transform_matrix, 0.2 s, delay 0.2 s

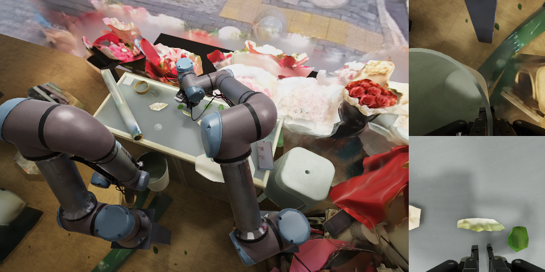R 631 94 26, 1 0 -100, 49 87 1, 12. L 289 369 -84, 0 -7 -100, -18 98 -7, 5. Camera -81 -23 1033, 46 3 -89, 2 -100 -2
right matrix: -0.870 0.494 0.005 0.631 0.494 0.870 0.005 0.094 -0.002 0.006 -1.000 0.026; gripper: 0.012
left matrix: -0.983 -0.181 0.003 0.289 -0.181 0.981 -0.069 0.369 0.009 -0.068 -0.998 -0.084; gripper: 0.005

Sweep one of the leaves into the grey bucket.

right matrix: -0.870 0.493 0.000 0.631 0.493 0.870 0.001 0.092 0.000 0.001 -1.000 0.018
left matrix: -0.984 -0.181 0.004 0.288 -0.181 0.981 -0.070 0.330 0.009 -0.070 -0.998 -0.076; gripper: 0.001
